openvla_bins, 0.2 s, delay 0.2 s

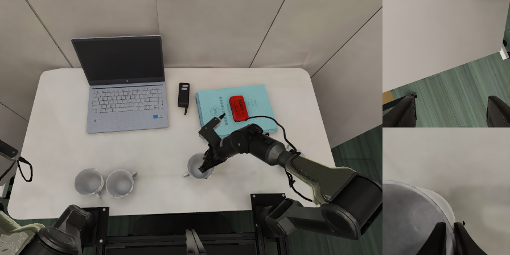R 56 103 775, -37 35 86, 65 -57 51, 6. L -600 83 609, -68 -12 73, 52 62 59, 54. Camera 864, 5 -38 -92

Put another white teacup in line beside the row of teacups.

85 137 125 129 119 108 0 128 128 128 128 128 128 137
